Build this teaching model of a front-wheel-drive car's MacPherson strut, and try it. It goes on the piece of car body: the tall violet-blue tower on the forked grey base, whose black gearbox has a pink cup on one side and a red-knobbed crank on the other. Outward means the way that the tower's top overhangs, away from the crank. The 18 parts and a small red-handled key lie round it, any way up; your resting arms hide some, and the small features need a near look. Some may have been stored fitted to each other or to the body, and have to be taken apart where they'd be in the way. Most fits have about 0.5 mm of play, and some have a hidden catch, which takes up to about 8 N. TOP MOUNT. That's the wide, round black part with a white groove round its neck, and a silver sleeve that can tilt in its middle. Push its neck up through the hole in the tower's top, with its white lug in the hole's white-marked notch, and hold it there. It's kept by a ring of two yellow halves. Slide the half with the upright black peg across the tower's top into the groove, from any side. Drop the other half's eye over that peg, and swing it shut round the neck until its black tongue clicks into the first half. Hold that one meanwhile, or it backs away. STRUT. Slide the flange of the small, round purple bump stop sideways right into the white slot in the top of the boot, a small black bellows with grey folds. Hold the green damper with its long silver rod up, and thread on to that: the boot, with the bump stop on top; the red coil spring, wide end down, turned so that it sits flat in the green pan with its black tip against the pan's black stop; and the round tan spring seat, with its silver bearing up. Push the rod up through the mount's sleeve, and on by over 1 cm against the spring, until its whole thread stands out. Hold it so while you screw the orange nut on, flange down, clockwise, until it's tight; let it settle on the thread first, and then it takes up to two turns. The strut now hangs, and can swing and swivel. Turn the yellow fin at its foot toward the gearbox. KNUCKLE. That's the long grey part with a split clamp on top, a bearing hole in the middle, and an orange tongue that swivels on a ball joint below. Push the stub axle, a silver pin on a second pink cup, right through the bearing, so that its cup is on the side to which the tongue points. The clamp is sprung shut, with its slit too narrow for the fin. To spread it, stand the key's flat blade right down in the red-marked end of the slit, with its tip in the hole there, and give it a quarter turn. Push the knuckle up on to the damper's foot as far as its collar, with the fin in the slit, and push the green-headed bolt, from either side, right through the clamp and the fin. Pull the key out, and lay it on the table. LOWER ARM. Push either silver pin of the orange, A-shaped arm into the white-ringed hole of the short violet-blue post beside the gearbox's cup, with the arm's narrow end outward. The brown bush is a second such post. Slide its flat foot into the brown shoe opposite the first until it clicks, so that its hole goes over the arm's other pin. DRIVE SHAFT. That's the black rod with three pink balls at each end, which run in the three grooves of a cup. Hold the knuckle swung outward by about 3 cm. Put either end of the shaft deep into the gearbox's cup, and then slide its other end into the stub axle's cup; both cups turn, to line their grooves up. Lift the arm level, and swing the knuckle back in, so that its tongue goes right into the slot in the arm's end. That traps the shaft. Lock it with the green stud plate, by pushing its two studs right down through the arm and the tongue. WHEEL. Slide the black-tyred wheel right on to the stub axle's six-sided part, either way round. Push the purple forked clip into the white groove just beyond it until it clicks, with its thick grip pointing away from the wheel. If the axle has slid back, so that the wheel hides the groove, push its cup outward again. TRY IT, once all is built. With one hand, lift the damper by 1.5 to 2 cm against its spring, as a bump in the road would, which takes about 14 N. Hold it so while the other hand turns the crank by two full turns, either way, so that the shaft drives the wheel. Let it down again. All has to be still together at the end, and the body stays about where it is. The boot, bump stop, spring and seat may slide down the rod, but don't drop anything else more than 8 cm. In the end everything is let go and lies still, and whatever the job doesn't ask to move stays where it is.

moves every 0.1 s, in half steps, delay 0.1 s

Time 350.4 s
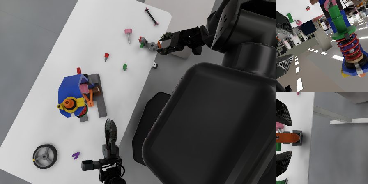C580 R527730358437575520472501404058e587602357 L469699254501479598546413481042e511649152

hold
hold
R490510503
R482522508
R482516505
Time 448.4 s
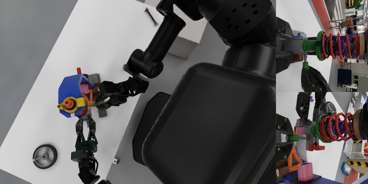C580 R449706271424561477479510597015e545628347 L437709257482530594598502518026e502645147

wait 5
R498500501
R497500502
R494500501
R493500499
R492498498
R492498498
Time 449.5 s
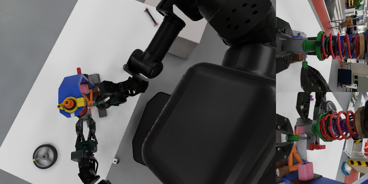C580 R449707271424561477479511597015e545628347 L437709257482530594598502518026e502645147

R492498498
R492498498
R492496498
R493496499
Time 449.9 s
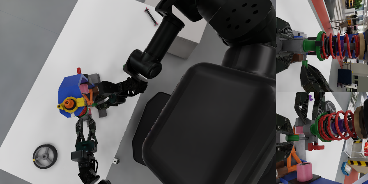C580 R447707271424561477479511597015e545629347 L437709257482530594598502518026e502645147

R491498500
R491500500
R491500500
R493500499
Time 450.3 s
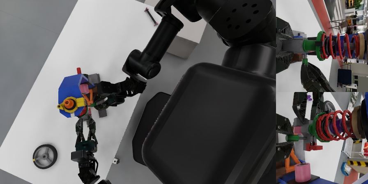C580 R446707271424561477479511597015e544629346 L437709257482530594598502519026e502645147

R493500499
R493500499
R493498499
R493498499
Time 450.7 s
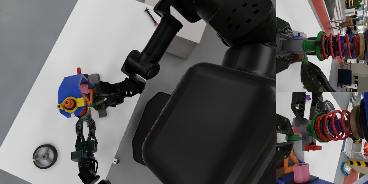C580 R445707270424561477479511597015e543629346 L437709257482530594598502519026e502645147

R494500501
R496500500
hold
hold
